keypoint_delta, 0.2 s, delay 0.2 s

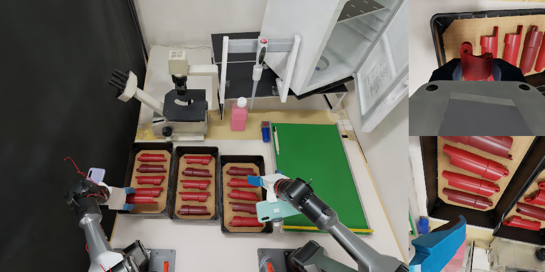R 205 855 393, -10 86 49, -97 2 -24, 86. L -293 906 323, 10 94 34, 1 -34 94, 36. Camera 1007, -2 83 56, 100 2 0

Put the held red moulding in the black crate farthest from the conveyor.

R500500501502501500493499499 L503503497507503491508497502
